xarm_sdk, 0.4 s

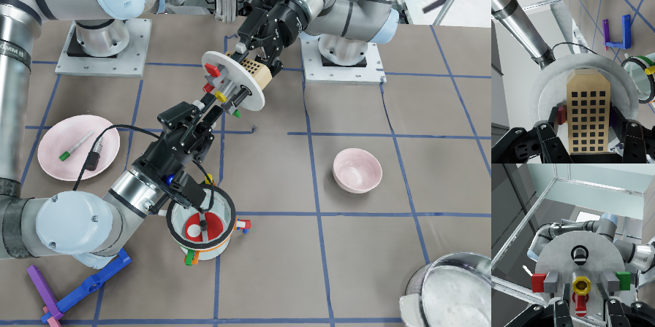R 474 -15 306, -77 60 22, 0 34 -94, 33. L 414 33 324, 77 -60 -22, 0 34 -94, 62. Camera 876 14 801, -50 5 -86, 1 100 5
right.set_servo_cartesian([473.6, -15.3, 306.4, -76.9, -15.0, 48.5])
right.set_gripper_position(320)
left.set_servo_cartesian([413.5, 33.3, 324.5, -102.9, 15.2, -131.5])
left.set_gripper_position(603)

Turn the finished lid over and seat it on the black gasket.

right.set_servo_cartesian([462.4, -6.8, 310.8, -77.0, -15.0, 48.4])
right.set_gripper_position(318)
left.set_servo_cartesian([413.5, 33.2, 324.2, -103.0, 15.2, -131.5])
left.set_gripper_position(207)
